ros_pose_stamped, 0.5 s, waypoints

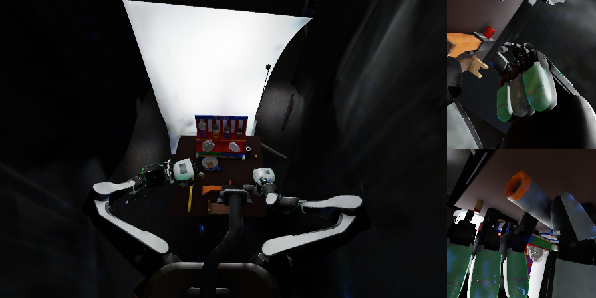R 354 -183 54, 3 67 -74, -100 4 -1, 20, tips 47 94 66, 47 49 71, 21 76 6, 35 74 -11, 48 72 -25. L 388 103 74, -28 -58 -77, 34 -80 49, 38, tips 30 -102 74, 31 -38 76, 20 -73 13, 36 -71 1, 49 -73 -16. Camera -101 -20 1123, 54 0 -84, 0 -100 1
right_pose: {position: {x: 0.3544, y: -0.1831, z: 0.0544}, orientation: {x: -0.647, y: 0.671, z: 0.248, w: 0.263}}
right_gripper: {position: 0.0201}
right_thumb: {thumb_x: 0.0470, thumb_y: 0.0944, thumb_z: 0.0665}
right_index: {index_x: 0.0472, index_y: 0.0493, index_z: 0.0713}
right_middle: {middle_x: 0.0215, middle_y: 0.0760, middle_z: 0.0056}
right_ring: {ring_x: 0.0346, ring_y: 0.0735, ring_z: -0.0105}
right_little: {little_x: 0.0481, little_y: 0.0725, little_z: -0.0250}
left_pose: {position: {x: 0.3884, y: 0.1028, z: 0.0744}, orientation: {x: 0.931, y: 0.126, z: -0.188, w: 0.287}}
left_gripper: {position: 0.0375}
left_thumb: {thumb_x: 0.0302, thumb_y: -0.1022, thumb_z: 0.0742}
left_index: {index_x: 0.0314, index_y: -0.0379, index_z: 0.0765}
left_middle: {middle_x: 0.0199, middle_y: -0.0730, middle_z: 0.0134}
left_ring: {ring_x: 0.0358, ring_y: -0.0715, ring_z: 0.0013}
left_little: {little_x: 0.0489, little_y: -0.0729, little_z: -0.0158}

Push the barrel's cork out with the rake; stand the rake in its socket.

right_pose: {position: {x: 0.3547, y: -0.1828, z: 0.0541}, orientation: {x: -0.647, y: 0.671, z: 0.249, w: 0.263}}
right_gripper: {position: 0.0000}
right_thumb: {thumb_x: 0.0470, thumb_y: 0.0944, thumb_z: 0.0664}
left_pose: {position: {x: 0.4086, y: 0.1402, z: 0.0603}, orientation: {x: 0.970, y: -0.003, z: -0.242, w: 0.021}}
left_gripper: {position: 0.0358}
left_thumb: {thumb_x: 0.0303, thumb_y: -0.1019, thumb_z: 0.0741}
left_index: {index_x: 0.0314, index_y: -0.0382, index_z: 0.0764}
